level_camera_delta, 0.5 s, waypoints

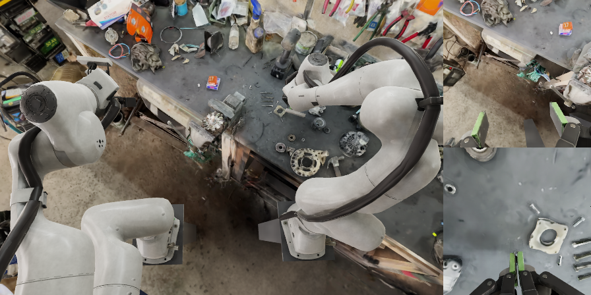R 332 1058 571, 0 100 -1, -97 1 24, 5. L -333 688 389, -1 87 50, 100 0 1, 87. Camera 1088, -1 94 33, 100 1 0

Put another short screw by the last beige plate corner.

R500513501500500500495 L500500500500500500501
